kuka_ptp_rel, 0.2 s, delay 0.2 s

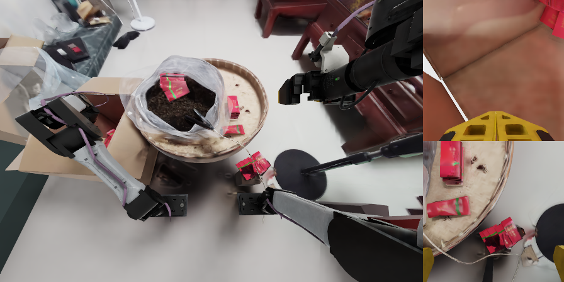R joints -12 78 97 -83 -7 -11, 279 -248 728, 45 2 -89, 3 -100 -1, 94. L joints 42 148 118 -50 -54 31, 295 649 441, -46 66 -59, 3 -65 -76, 0. Camera 33 12 990, 41 -2 -91, -2 -100 1

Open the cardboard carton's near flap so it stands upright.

L: PTP_REL {A1 1.95, A2 -6.45, A3 -3.78, A4 0.95, A5 5.23, A6 0.14}
